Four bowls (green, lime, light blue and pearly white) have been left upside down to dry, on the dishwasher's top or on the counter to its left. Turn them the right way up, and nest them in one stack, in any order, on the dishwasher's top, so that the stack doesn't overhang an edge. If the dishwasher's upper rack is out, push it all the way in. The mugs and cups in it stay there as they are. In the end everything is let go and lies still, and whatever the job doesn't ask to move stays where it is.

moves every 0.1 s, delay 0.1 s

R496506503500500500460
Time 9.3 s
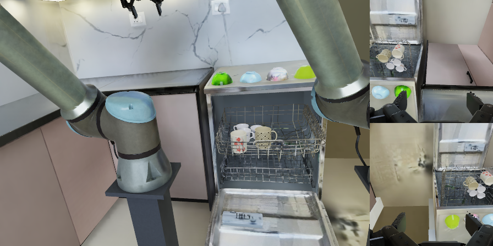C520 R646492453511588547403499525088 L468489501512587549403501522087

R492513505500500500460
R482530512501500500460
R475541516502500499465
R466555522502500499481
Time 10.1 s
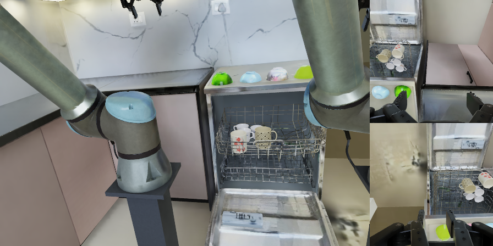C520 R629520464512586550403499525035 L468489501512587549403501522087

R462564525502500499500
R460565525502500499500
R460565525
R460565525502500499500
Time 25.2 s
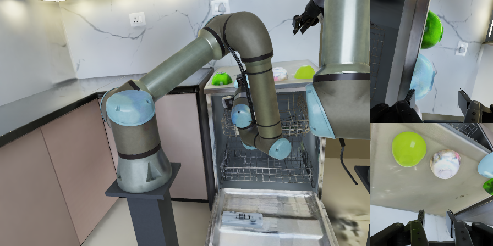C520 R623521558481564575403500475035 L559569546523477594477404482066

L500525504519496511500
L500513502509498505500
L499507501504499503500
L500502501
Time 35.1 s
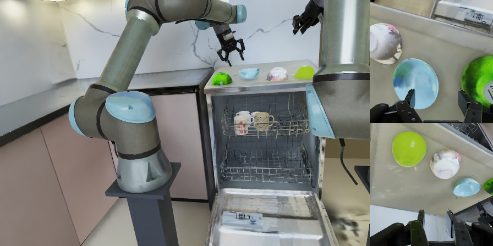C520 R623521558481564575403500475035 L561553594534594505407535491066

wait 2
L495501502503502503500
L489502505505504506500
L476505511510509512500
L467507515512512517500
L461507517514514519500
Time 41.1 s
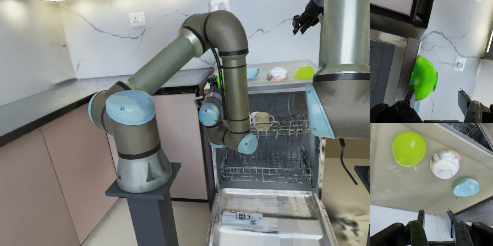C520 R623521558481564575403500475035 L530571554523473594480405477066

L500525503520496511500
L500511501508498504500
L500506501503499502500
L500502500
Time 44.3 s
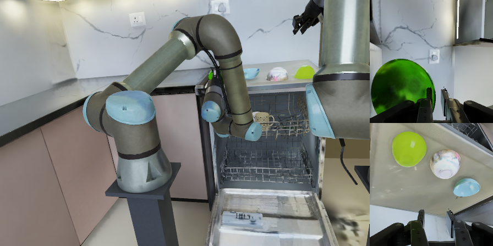C520 R623521558481564575403500475035 L533551564523459589490409461011

L500499500500500500494
L500499500500500500494
L500499500500500500495
L501497504498501499495
L502494508496502498495
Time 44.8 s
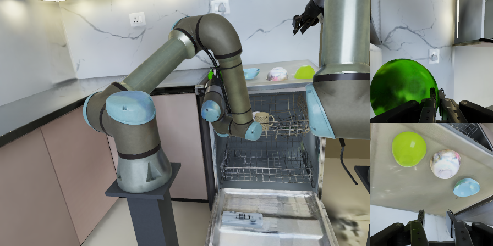C520 R623521558481564575403500475035 L533551564523460589489409461006

L505488515489506493495
L507484520484508490495
L511484522475511483495
L513488522470512480495
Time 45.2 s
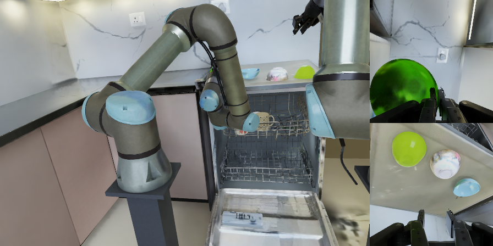C520 R623521558481564575403500475035 L535547570527471592479405477006

L515495518463511476495
L515500516461510476495
L516502513459506475495
L516502514458503475495
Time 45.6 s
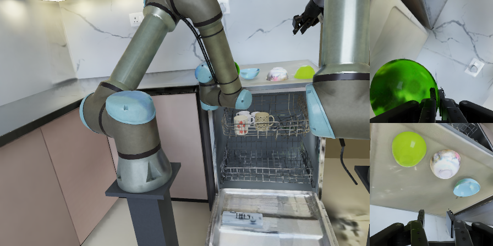C520 R623521558481564575403500475035 L541545577537510592449419529006

L516502513457498476495
L516501514457496477495
L516500513457492480495
L516500514457489481495
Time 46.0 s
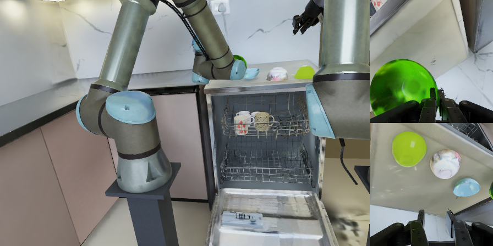C520 R623521558481564575403500475035 L547546581541542581431456558006

L516500513457485484495
L516501514457483485495
L517501513457480489495
L517502514458478491495
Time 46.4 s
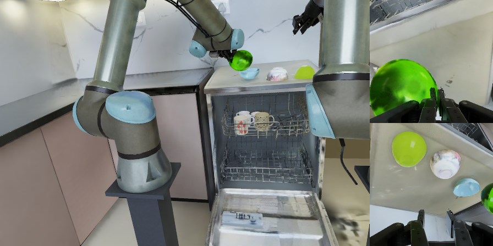C520 R623521558481564575403500475035 L553546586540575552415510551005

L520506515459476495495
L521508518459475497495
L521509518463476501495
L519509517468478502495
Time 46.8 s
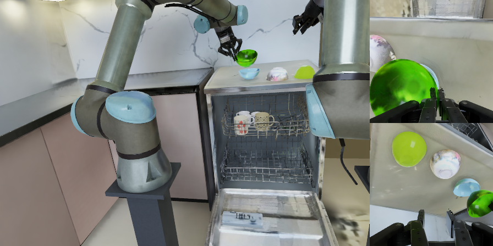C520 R623521558481564575403500475035 L560548591533591523406529517005

L513508511478485503495
L509506508485489502495
L504505503493496501495
L502503503497498500495
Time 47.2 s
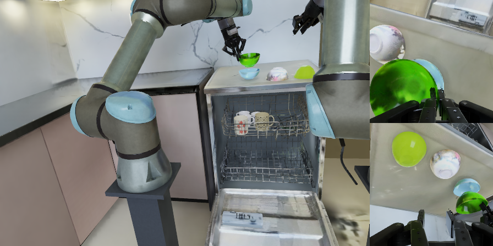C520 R623521558481564575403500475035 L564549595528596504404528492005

L500503501
L499503501
L500503500
L500503501
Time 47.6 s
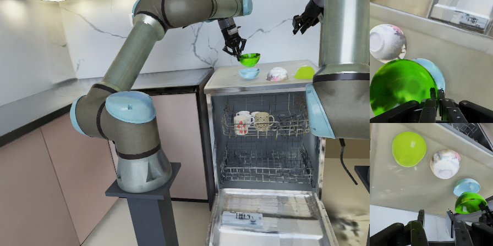C520 R623521558481564575403500475035 L565550595528596502404528491005

hold
hold
L500503500
L500503500
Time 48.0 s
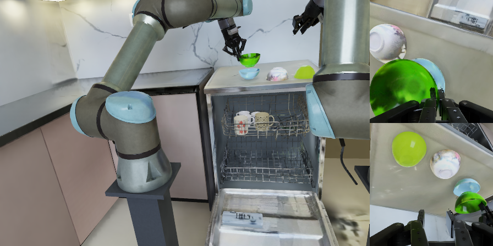C520 R623521558481564575403500475035 L565550595528596502404528491005

hold
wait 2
L499505500499500501495
L499510500498500502495
L498518500496501504495
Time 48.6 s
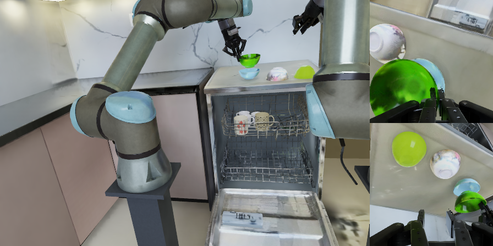C520 R623521558481564575403500475035 L565551595527596502404527490005

L498524500495501504495
L499523500496501503495
L500519500498501502495
L500511500
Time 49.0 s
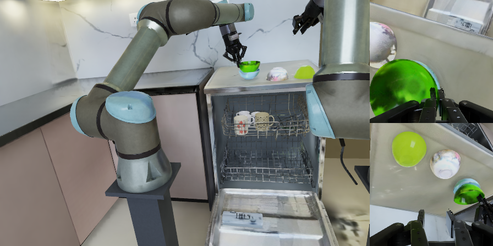C520 R623521558481564575403500475035 L564559595523597496403523490005

L500508501
L500503500
hold
hold
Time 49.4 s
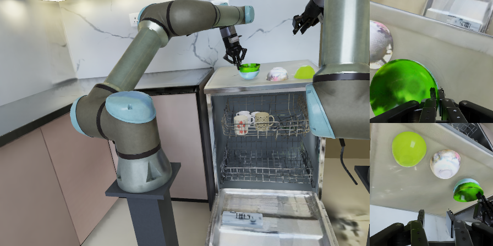C520 R623521558481564575403500475035 L564561595522597496403522490005

hold
hold
L501499500500500500540
L501499500500500500540
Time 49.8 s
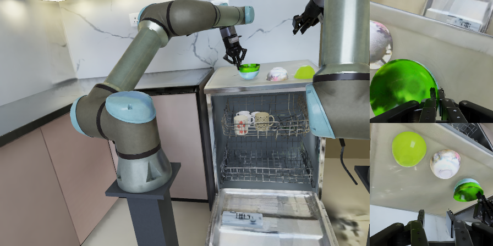C520 R623521558481564575403500475035 L564561595522597496403522491005

L500499500500500500540
L500500500500500500540
L499495500500500500537
L498490500500500500525
